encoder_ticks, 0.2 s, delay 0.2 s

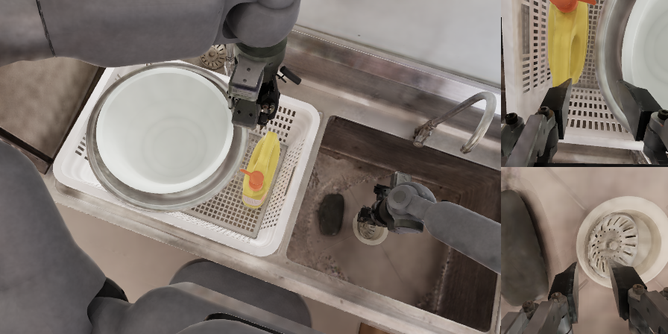R joints 29 43 -106 97 139 -26 36, 387 -254 54, 0 0 -100, 10 -99 0, 29. L joints -70 -59 96 -99 -32 -37 76, 410 125 420, -13 -3 -99, -8 100 -2, 41. Camera 134 51 1078, 28 6 -96, 34 -94 3
2378,2542,838,3154,3633,1754,2454,29,1250,1382,3141,924,1686,1626,2909,41

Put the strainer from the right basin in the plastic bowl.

2351,2567,827,3121,3623,1769,2427,29,1212,1445,3179,922,1728,1617,2891,36
